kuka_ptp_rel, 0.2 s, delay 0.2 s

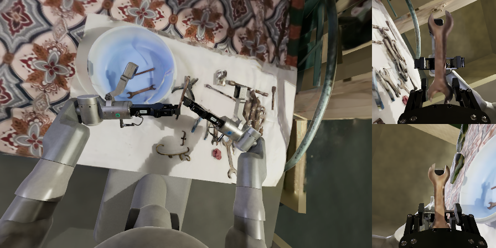R joints 9 6 -3 -61 29 46 74, 414 -15 217, 25 96 11, 38 1 -93, 51. L joints -4 12 11 -66 -40 42 -69, 384 16 203, 26 -96 10, -38 0 92, 41. Camera 309 72 713, 7 -19 -98, 24 -95 21

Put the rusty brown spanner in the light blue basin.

R: PTP_REL {A1 -7.42, A2 7.99, A3 -0.10, A4 -12.49, A5 4.94, A6 1.23, A7 -8.55}
R: GRIP(55.9)
L: PTP_REL {A1 -2.10, A2 6.79, A3 4.16, A4 -2.82, A5 0.13, A6 -2.87, A7 3.91}
L: GRIP(0.0)
